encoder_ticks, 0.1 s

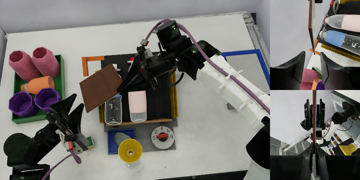R joints 31 110 102 -38 -62 79, 294 61 308, -17 93 -34, -45 -38 -81, 5. L joints 0 46 21 28 49 53, 289 196 250, 65 -76 2, -42 -38 -82, 37. Camera 5 46 888, 43 -3 -90, -10 -99 -2
2400,3300,3211,1613,1337,2946,5,2047,2571,2282,2364,2611,2648,37

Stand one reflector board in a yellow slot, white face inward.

2399,3291,3202,1615,1334,2946,0,2047,2571,2282,2364,2611,2648,38
